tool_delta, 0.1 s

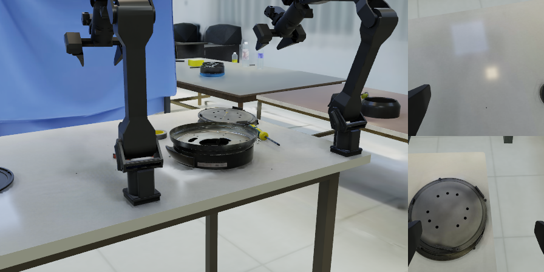R 216 112 1468, -40 67 63, 85 2 52, 86. L -295 136 1230, -26 78 56, 92 2 40, 86. Camera 385, 0 28 96, 100 0 0

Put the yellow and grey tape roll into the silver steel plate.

L496545550493482511500
